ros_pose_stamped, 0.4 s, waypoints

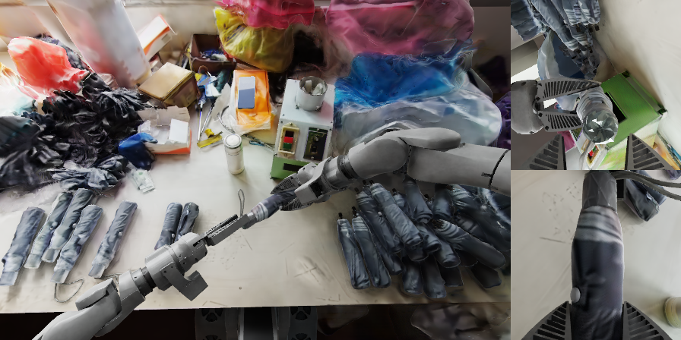R 499 -70 148, 3 54 -84, 78 52 36, 47. L 427 53 185, 59 -78 -21, 27 43 -86, 59. Camera 242 16 798, 48 -2 -88, -2 -100 1
right_pose: {position: {x: 0.4989, y: -0.0696, z: 0.1481}, orientation: {x: -0.417, y: -0.864, z: -0.262, w: 0.106}}
right_gripper: {position: 0.0469}
left_pose: {position: {x: 0.4271, y: 0.0528, z: 0.1846}, orientation: {x: -0.058, y: 0.774, z: -0.528, w: 0.344}}
left_gripper: {position: 0.0588}

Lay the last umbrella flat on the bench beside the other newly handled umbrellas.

right_pose: {position: {x: 0.4968, y: -0.0640, z: 0.1468}, orientation: {x: -0.407, y: -0.870, z: -0.259, w: 0.104}}
right_gripper: {position: 0.0056}
left_pose: {position: {x: 0.3801, y: 0.0958, z: 0.1918}, orientation: {x: -0.110, y: 0.773, z: -0.548, w: 0.302}}
left_gripper: {position: 0.0597}
